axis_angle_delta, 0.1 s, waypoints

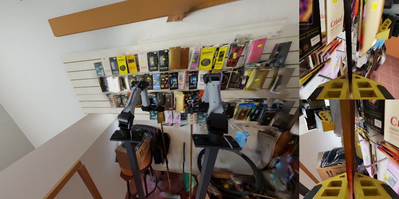R 393 -167 252, 31 92 -23, 91 -36 -21, 4. L 411 10 260, 30 -93 -21, -92 -34 20, 2. Camera -411 1 694, 91 18 -37, 16 -98 -8

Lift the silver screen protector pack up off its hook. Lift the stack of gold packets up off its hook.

right position: 0.3 0.0 0.0; rotation: 0.00 -0.48 0.88 1.5; gripper: 0.0
left position: 0.6 0.1 -0.3; rotation: -0.05 0.21 0.98 0.3; gripper: 0.0
